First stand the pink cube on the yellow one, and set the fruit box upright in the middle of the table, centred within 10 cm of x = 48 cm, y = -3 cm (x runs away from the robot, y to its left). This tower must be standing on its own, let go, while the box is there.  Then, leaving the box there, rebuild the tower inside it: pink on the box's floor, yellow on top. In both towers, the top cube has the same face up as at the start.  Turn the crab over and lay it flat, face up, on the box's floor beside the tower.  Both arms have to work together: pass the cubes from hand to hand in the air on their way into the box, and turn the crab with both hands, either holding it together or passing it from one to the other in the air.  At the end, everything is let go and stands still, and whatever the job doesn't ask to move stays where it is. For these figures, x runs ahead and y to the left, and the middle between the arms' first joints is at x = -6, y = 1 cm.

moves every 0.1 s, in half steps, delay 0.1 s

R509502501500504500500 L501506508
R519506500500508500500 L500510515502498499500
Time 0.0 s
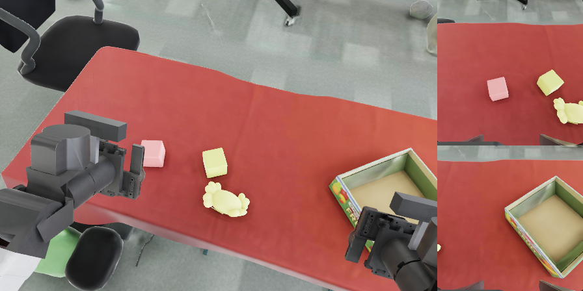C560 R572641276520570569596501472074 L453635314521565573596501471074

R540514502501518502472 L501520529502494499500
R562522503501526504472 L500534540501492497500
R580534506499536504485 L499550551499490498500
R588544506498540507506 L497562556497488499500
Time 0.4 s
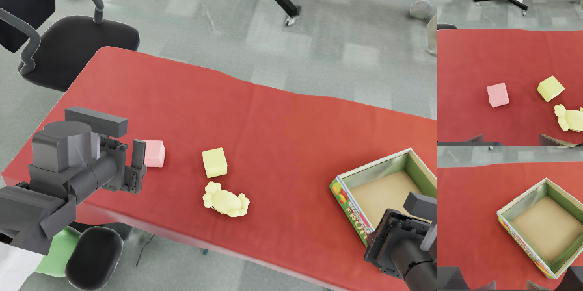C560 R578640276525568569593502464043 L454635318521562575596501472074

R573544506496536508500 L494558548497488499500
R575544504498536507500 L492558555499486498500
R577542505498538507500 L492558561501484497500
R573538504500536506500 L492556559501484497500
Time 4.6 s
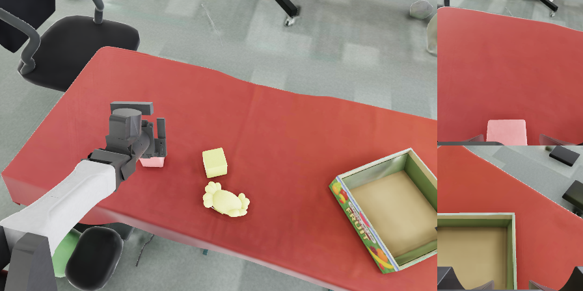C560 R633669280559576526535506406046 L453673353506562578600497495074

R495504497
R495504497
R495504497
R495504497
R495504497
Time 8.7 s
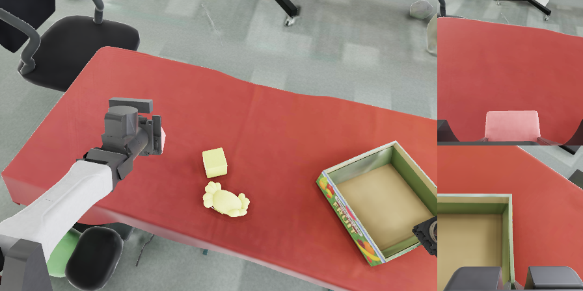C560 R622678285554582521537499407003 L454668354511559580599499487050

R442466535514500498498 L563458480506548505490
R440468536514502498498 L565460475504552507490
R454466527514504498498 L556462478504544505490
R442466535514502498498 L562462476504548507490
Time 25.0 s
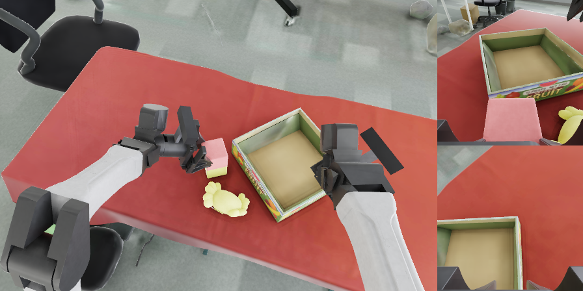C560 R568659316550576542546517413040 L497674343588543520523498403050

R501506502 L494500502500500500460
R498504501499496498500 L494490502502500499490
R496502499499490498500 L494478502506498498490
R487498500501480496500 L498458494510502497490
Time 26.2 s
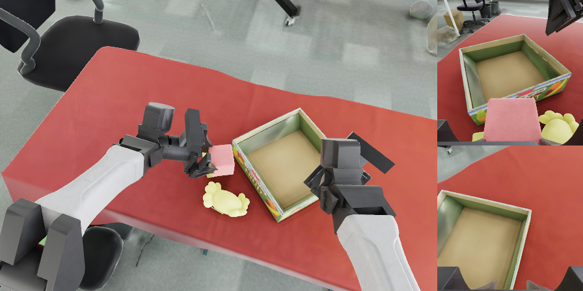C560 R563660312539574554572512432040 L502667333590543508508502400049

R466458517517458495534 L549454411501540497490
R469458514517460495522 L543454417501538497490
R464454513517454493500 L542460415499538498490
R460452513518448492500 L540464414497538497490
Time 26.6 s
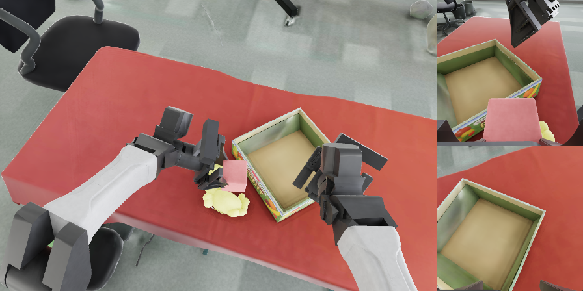C560 R560659312530573561584511446075 L510664322589544491490500401049

R457454511518442492500 L531470427497532497490
R454454508518440490500 L525478440497528497490
R453454511518440490500 L511486461497518497490
R455454510518440490500 L505490477497510497490
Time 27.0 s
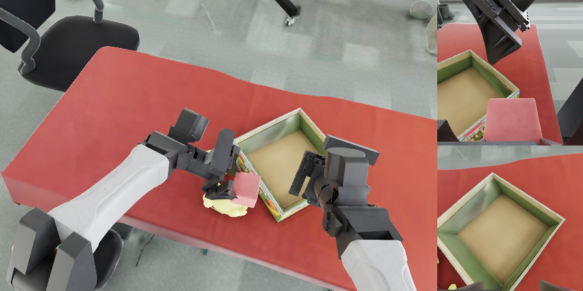C560 R555656311516570569595509469074 L515661312587544478475500403049

R454456508516438491500 L502492487497506497490
R453456504516438491500 L501490491497504497490
R454456502516438491500 L502490493
R456456501518440490500 L504488492
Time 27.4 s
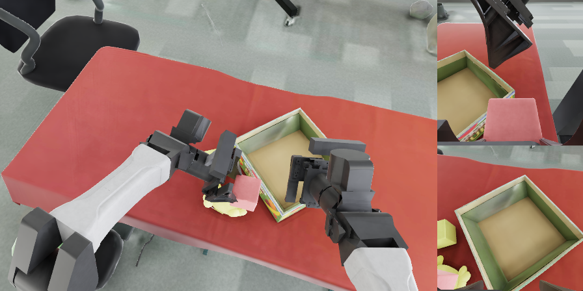C560 R549653310498568573600506497074 L515661311586545476473499404049

R456458499516440491500 L505486494501504496490
R457460497516440491500 L505486494501504496490
R456460495515438489500 L503486497501504496490
R456456493513438489500 L503486497501504496490
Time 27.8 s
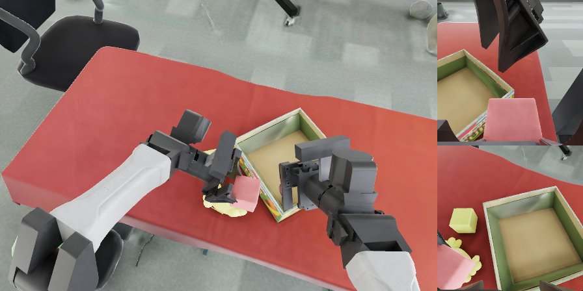C560 R543651310480566572597502526074 L515662310586545475473499404049

R458452492513440489500 L505486496501504496490
R459448496516440491500 L505488496
R459454496514440491500 L503488497
R458466492510440491500 L505488496
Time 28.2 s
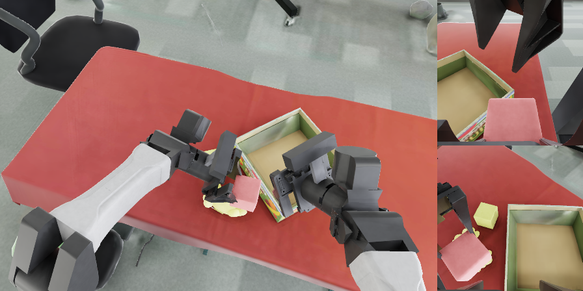C560 R538647308463564567586495552074 L515661310586545475473499404049

R458474492508440491500 L505488496
R459482490505440490500 L505486496
R460484487505440490500 L505486496
R460482486505440490500 L505486496
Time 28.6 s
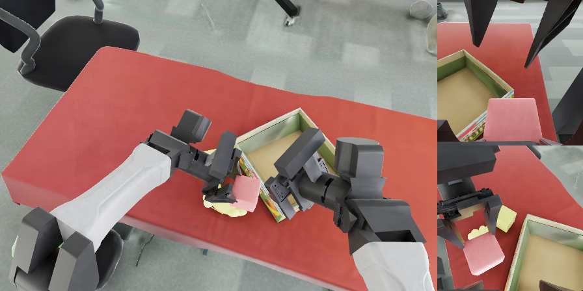C560 R534643308449564558568489573074 L515662310586545475473499404049

R458490486504442492500 L505486496
R454498487502444493500 L503486497
R458510488497454497500 L503488497
R465518490495466497500 L503492495
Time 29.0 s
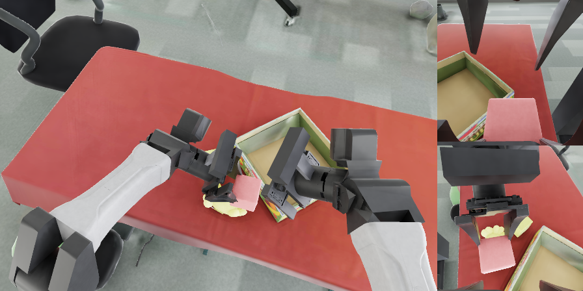C560 R529642307439566544546485587074 L515661311586544475472499404049

R472516492496476499500 L501496496
R478510497497482499500 L501496496
R480504502498486501500 L501496496
R483504507499490503500 L501496496
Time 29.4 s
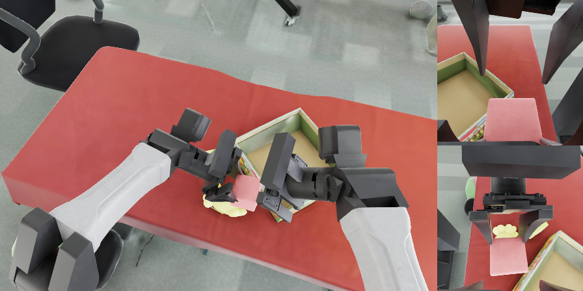C560 R526646305435568534536488593074 L516660310586544475472500404049

R483506507499492503500 L501496496
R485504507 L501496496
R488498508 L501496496
R488492510 L501496497
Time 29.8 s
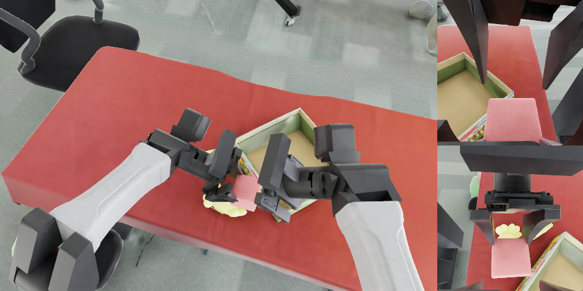C560 R525648305434569530533490594074 L516660310586544474472499404049

R490492509
R490492509
R490492509
R490492509
R490492509
R490492509
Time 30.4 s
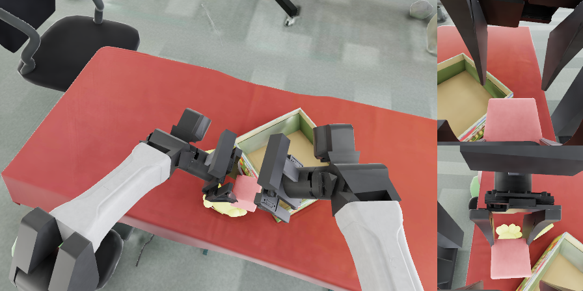C560 R525648305434569530533490594074 L516660310586543474471499404049

R492492509
R494494506
R497498503
hold
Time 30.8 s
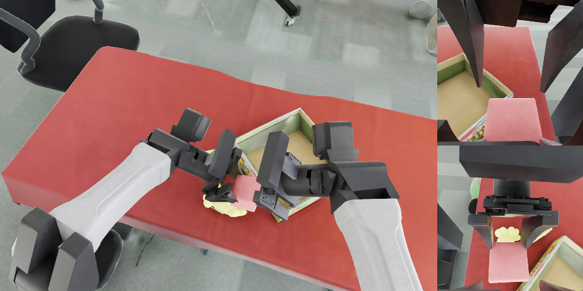C560 R524647306433568530532489594074 L516660310586543474471499404049

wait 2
R498508501
R496514501496500501500
R492532502492498501500
R489550506487498500500
R489562506485498499500
R489562504483498499500
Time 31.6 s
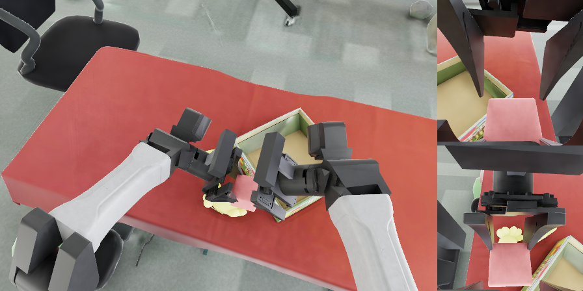C560 R523651307433569527531493595074 L516660310586543474471499404049

R492548502487498500500
R494534502491500499500
R498516501
R500504500
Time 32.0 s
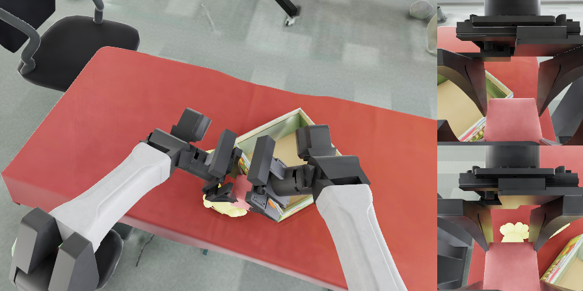C560 R521659307433571521529500596074 L516660310586543474471499404049

R501502502500502500460
R503502501500502500460
R503502501500502500460
R503502501500502500460
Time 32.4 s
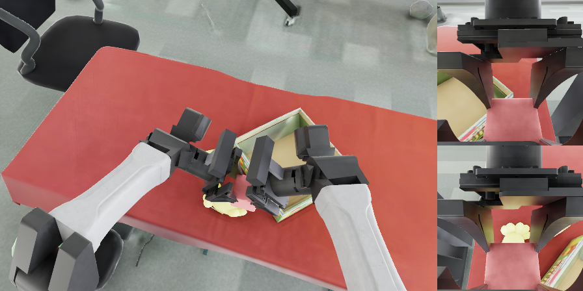C560 R521659307432571520529500596050 L516660310586543474472499404049

R503502501500502500460
R503502501500502500460
R503502501 L500500500500500500526
L500500500500500500526
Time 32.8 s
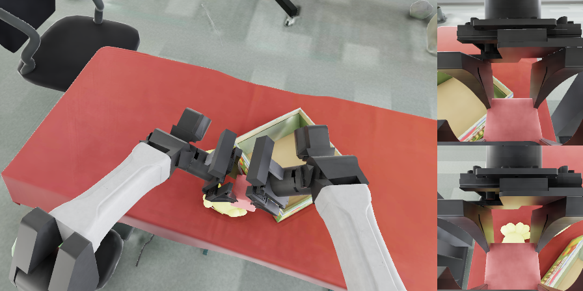C560 R521659307432571520529500596050 L516660310586543474471499404050

R503502501 L500500500500498500525
L500500500500498500505
hold
hold
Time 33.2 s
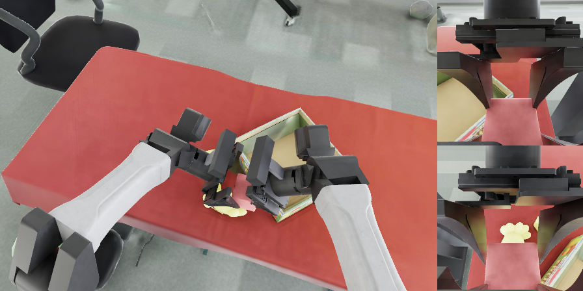C560 R521659307433571521529500596050 L516660310586543474471499404075

hold
hold
hold
L494498500
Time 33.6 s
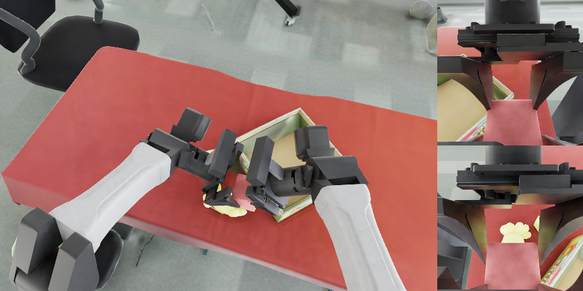C560 R521660307433571521529500596050 L516660310587543474471500404074

L489496499
L482492502
L476488503
R504492501 L468482506
R509484501502502499490 L462472512
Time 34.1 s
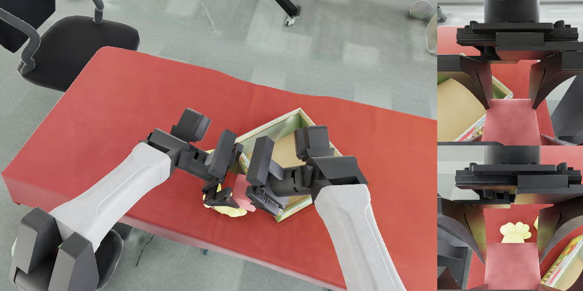C560 R521660307433571521530500595050 L515660310586543474471499404074

R520480510502510499490 L459468523504496499500
R529474520503518501490 L458472526504494501500
R544478539504532501490 L458480526503490503500
R553480554507544502490 L459480530503490503500
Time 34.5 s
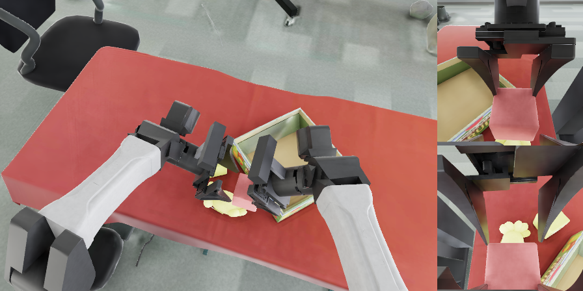C560 R523659307433571522534502594050 L510657313587543476474499403074

R555488568511552501490 L464486539508484504500
R557496572508556499490 L470492550511480507500
R557498574510558499490 L472502557513476508500
R559494580513560500490 L473510561514472510500
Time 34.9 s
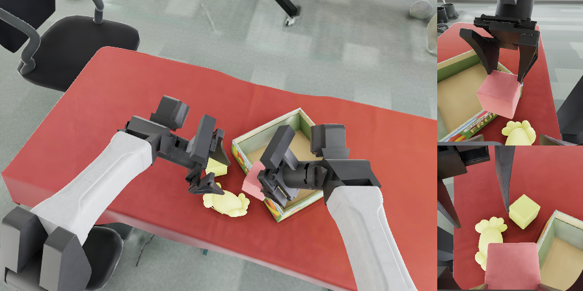C560 R530661315439570538555502584050 L506656318588544482480500402074

R562500581511562501490 L474518563512468511500
R563500581511564501490 L473520567512466513500
R564502582509564501490 L474520571512466513500
R565516580507564502490 L475518573514466512500
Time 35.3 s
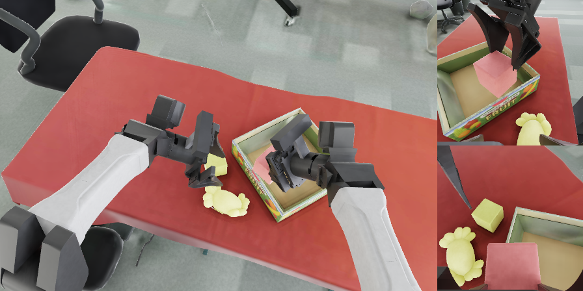C560 R537661325452567556576500565050 L504660325587549495492503400074

R567528577503564503490 L475522573512464511500
R569532579503564501490 L472528572510464512500
R569524579504564501490 L473534565508466512500
R568510583509564501490 L473540561506470513500
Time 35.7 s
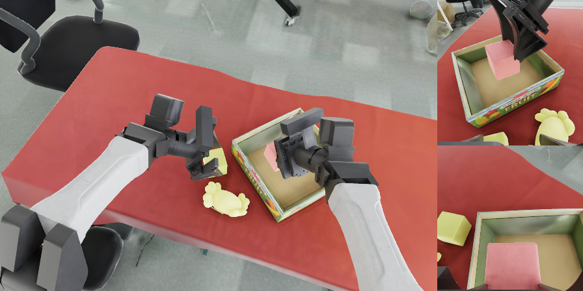C560 R545666335469567567591501541050 L503662334585552509505509401074

R571500584511564501490 L473550555502472512500
R571498584513566500490 L473560548498474513500
R568510575509560501490 L475568540494478513500
R561522558504552501490 L476570531491482511500
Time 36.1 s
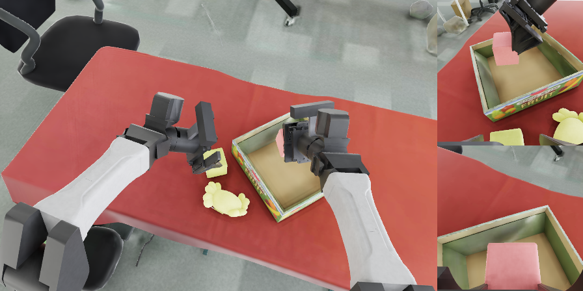C560 R553668346489565575599501513050 L502664340582553520515513402074

R549526543500542500490 L476560522493486511500
R539528530497532499490 L478552517492488509500
R531526519497524499490 L480546515494490508500
R524526509496518499490 L481546512494492508500
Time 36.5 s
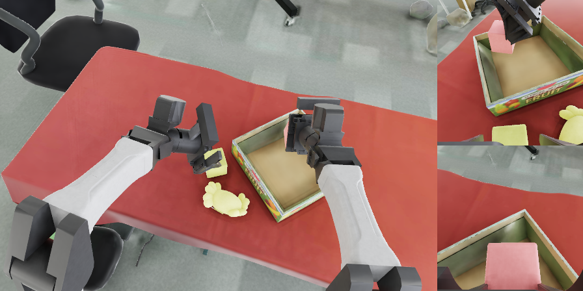C560 R558672353502564577600502495050 L501668342580555522519512402074

R521526506496514499490 L481546512494492508500
R519524507496510499490 L480546510492492509500
R517524507495508497490 L480546509492492507500
R514522506495506497490 L480546509492494507500
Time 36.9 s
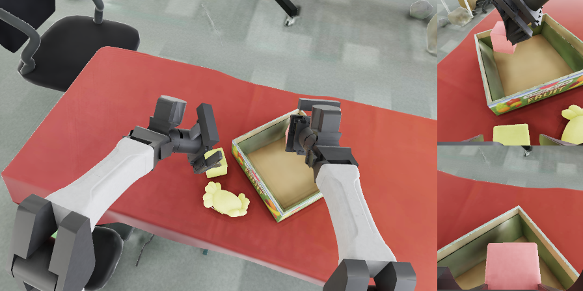C560 R559675353506565576600502491049 L501669343580556523519512403074

R514524504495506497490 L482546508492494507500
R513522500493506498490 L482546508492494507500
R513518500495504497490 L482542508492494507500
R513514500495504497490 L483536507494494506500
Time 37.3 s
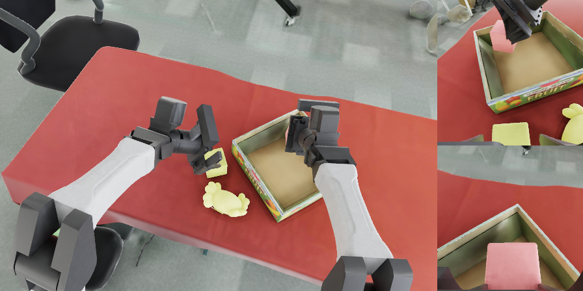C560 R559677354506566575599502490049 L501671343579557522520511403074

R511512501495504497490 L483534507494494506500
R511512501497504497490 L483534507494494506500
R513512500 L483532507495494506500
R511512501 L482532508495494506500
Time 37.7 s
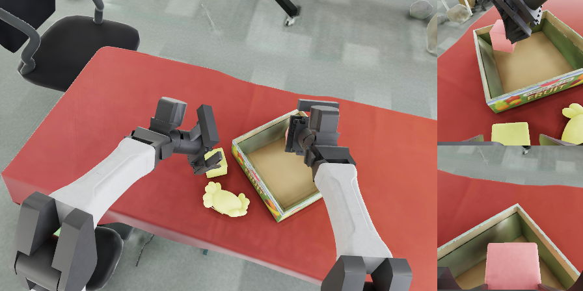C560 R559677354507566575599502489049 L501671343579557522520510403074

R511512501 L482534508495494506500
R511512501 L483534505494494506500
R511512501 L483534505494494506500
R511512501 L483534505494494506500
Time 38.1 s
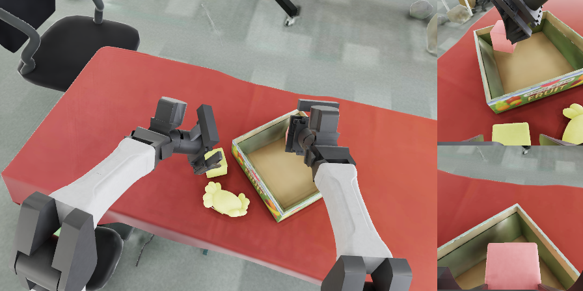C560 R559677354507566575599502489049 L501671343579556522520511403074

R511510501 L481534506494494506500
R508508499 L481534506494494506500
R506502498 L481534506494494506500
R504498499 L481534506494494506500
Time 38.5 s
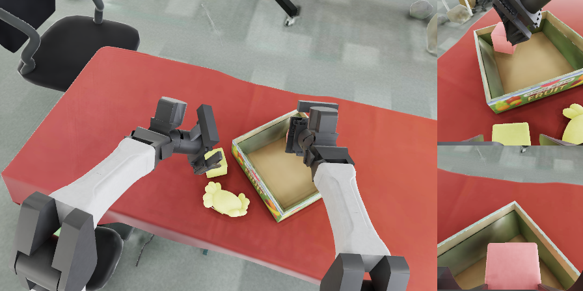C560 R560679354508567574599501488049 L501671343579556522520511403074

R502496499 L481534506494494506500
L485532505494496506500
L488524502495496506500
L495514497
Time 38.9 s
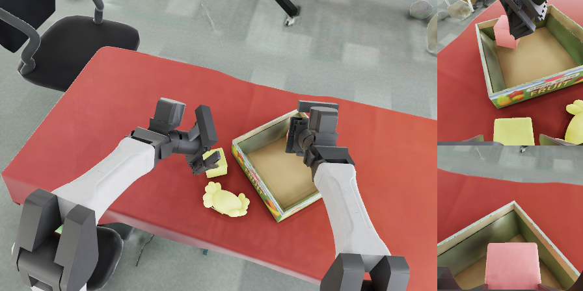C560 R560679354509567574599501488049 L499674344578558523522509403074

L499504496
R502496499
hold
hold
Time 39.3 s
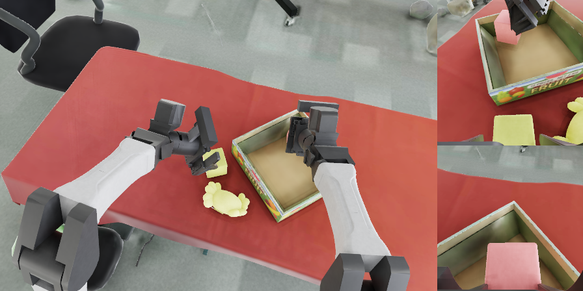C560 R560679354509567574599501488049 L498675344577559523522509403074

L501498496
L501498496
L501498496
L501498497
L501498497
L501498497
R500502500 L501498496
R500504500 L502498493
R499506498498500501490 L502498493
R499510498 L502498493
R499516496496500501490 L501494497
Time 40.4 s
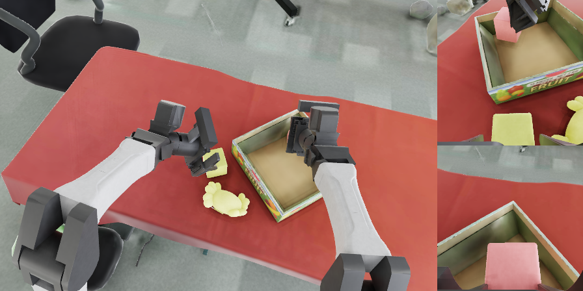C560 R561679354509567574599501488049 L498676344577560523522508403074

R499520496 L501492497
R498526494494500500490 L499498498500502500500
R498530494494500500490 L499506498
R498534492492500501490 L497524497494500502500
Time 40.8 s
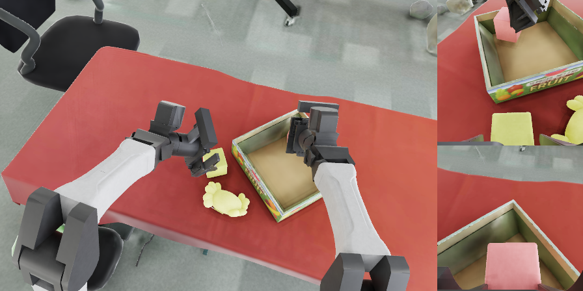C560 R561680353509568573599501487049 L498676343577560523522508403074

R498532492492500501490 L496544495490500503500
R498528492494500502490 L492562496487500504500
R498522494 L490574495483500505500
R498516494496500501490 L489562497487498504500
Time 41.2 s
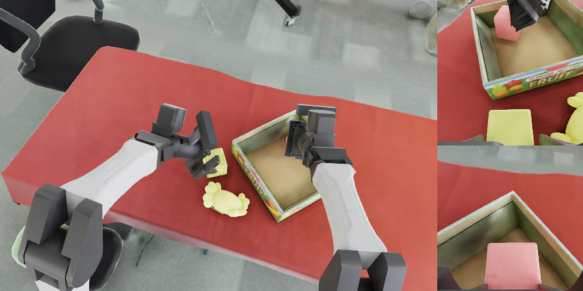C560 R561683353509570571599500487049 L497682343576562520522504403074

R498518494 L491544499490498503500
R498518494 L494518500
R498518494 L497506503
R498518494 L497504503
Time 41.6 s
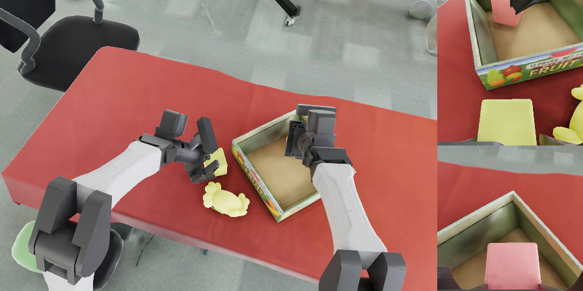C560 R561683353509570571599500487049 L496689342574565517523500403074

R498518494 L497504503
R498518494496500501526 L497504503500500500460
R496518495496500501526 L497504503500500500460
R498518494496500501524 L497504503500500500460
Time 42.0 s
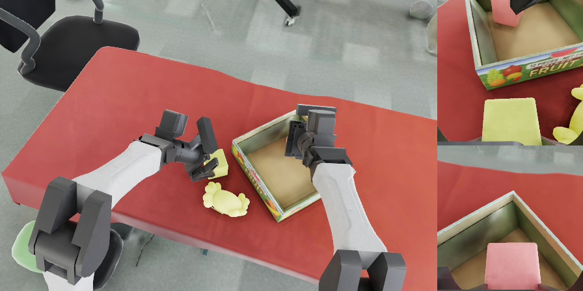C560 R561683353509570571599500487060 L496689342574565517523500403055

R498518494496500501505 L497502503500500500460
R498518494 L497504503500500500460
R498518494 L499504503500500500460
R498518494 L499504503
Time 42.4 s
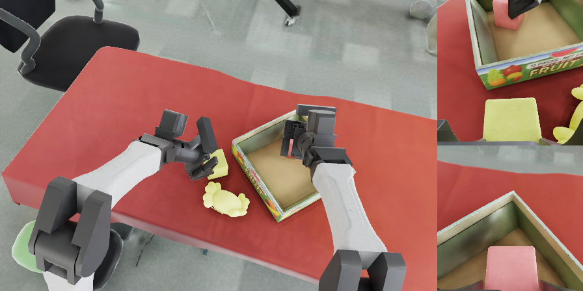C560 R561683353509570571599500487075 L496689342574565518523500403049

R498506494498500501500 L499498503
R499494496500500500500 L501492502
R497464497506500500500 L501486504504500499490
R497434499511498501500 L501478504
R496406495516496499500 L503466503508502498490
R494378494523494499500 L504454505510502497490
R494374494523494499500 L506450505511502494490
R486374490527484498500 L508436504513502494490
R477388480525476498500 L509420503517504493490
